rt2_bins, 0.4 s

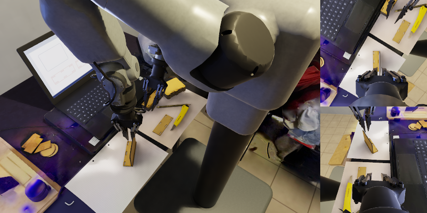R 299 73 71, -9 52 -85, 99 10 -5, 33. L 237 242 108, 0 1 -100, -82 -57 0, 14. Camera -107 516 763, 41 -51 -75, -78 -62 0

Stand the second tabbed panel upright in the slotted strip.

0 131 83 140 96 125 113 116 126 129 128 128 129 128 213
